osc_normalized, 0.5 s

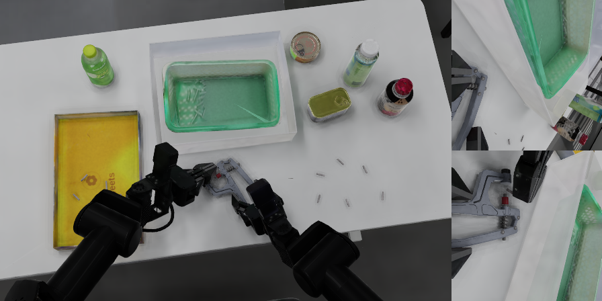R 418 -46 20, 68 35 -64, 46 -89 0, 55. L 473 38 36, 43 -75 -50, -68 -63 36, 3. Camera 144 24 1368, 27 -2 -96, -7 -100 0

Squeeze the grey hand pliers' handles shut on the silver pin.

[0.002, 0.002, 0.000, 0.000, 0.000, 0.000, 0.18, -0.020, -0.020, -0.001, 0.000, 0.000, 0.000, 1.00]
